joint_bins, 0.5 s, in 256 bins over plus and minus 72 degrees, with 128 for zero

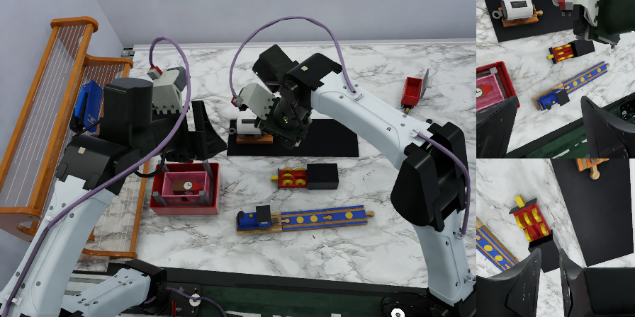R joints 44 122 118 -68 -3 -27, 335 9 133, 15 27 -95, 94 -32 6, 22. L joints -18 59 69 -49 15 -19, 248 168 259, 64 -47 -61, -25 -88 41, 70. Camera -128 5 865, 49 14 -86, 8 -99 -12

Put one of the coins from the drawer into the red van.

135 132 114 131 131 115 63 128 128 128 128 128 128 211
